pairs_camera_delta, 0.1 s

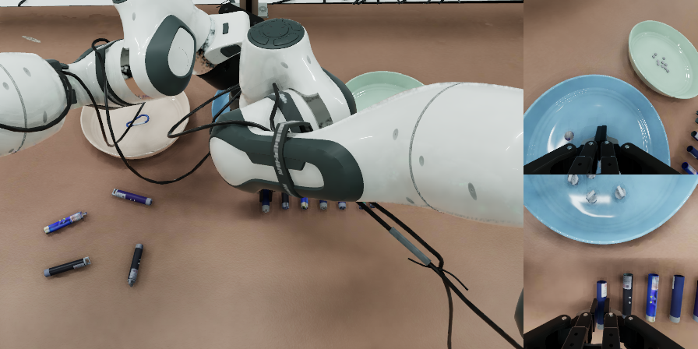R 7 33 979, -3 57 82, 100 1 3, 12. L 11 -134 1070, 57 36 74, 59 45 -67, 3. Camera 854, 1 -55 -83

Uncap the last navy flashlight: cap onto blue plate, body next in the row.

R: position x=+2 y=-3 z=+8 rotation rx=+1.0 ry=+0.8 rz=-0.5 grip=-12 | L: position x=-5 y=-4 z=+8 rotation rx=+1.3 ry=-0.1 rz=+0.3 grip=-3
